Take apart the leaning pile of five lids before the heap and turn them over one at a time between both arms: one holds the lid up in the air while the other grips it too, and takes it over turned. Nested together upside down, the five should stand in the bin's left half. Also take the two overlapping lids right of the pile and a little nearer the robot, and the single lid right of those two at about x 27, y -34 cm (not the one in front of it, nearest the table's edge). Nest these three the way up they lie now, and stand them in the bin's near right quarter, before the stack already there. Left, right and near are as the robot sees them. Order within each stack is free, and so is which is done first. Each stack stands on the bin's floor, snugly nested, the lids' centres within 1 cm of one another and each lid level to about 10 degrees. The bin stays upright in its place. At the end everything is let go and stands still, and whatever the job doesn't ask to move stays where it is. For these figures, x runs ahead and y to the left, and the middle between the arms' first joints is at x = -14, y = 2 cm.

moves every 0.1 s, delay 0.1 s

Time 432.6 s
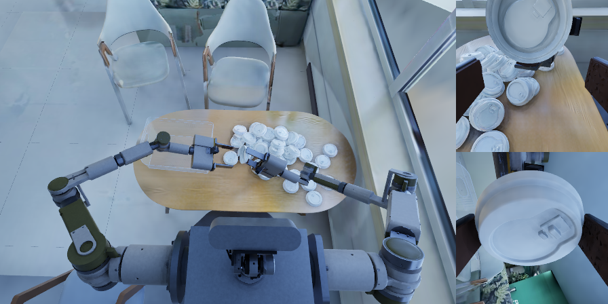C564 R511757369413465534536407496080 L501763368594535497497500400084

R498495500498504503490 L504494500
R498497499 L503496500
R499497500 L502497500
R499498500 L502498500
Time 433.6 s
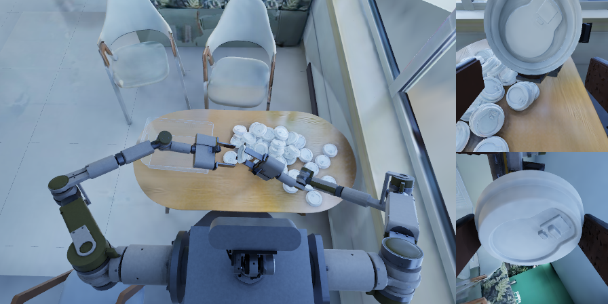C564 R510755369415463538539408497080 L503761368594535497497500400084

L508501499
L507501499
L507501500500499500500
L507501500
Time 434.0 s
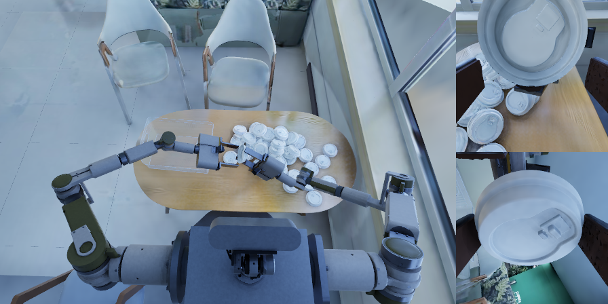C564 R510755369415463538539408497080 L506760368594534498498501400084

L505501499
L505496500
L507491500
L506490500
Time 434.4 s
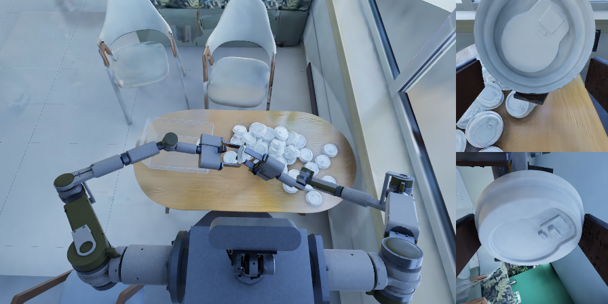C564 R510755369415463538539408497080 L508760368594535498498500400084

L504491500
L503493500
L502494500
L501496500
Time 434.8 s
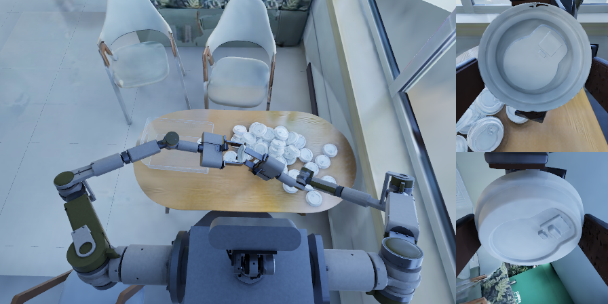C564 R510755369415463538539408497080 L510756368594535498498500400084

L501497500
hold
hold
hold
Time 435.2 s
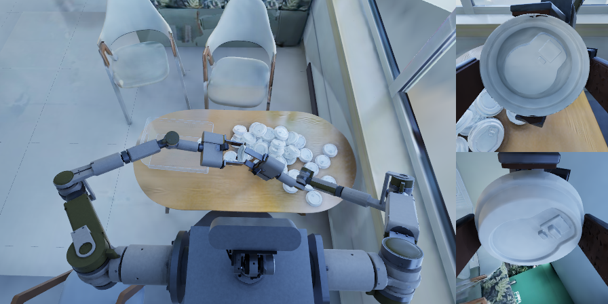C564 R510755369415463538539408497080 L511755368594535498498500400084

hold
L500500500500500499460
L500500499500500499460
L500500500500500500460
L500500500500500500460
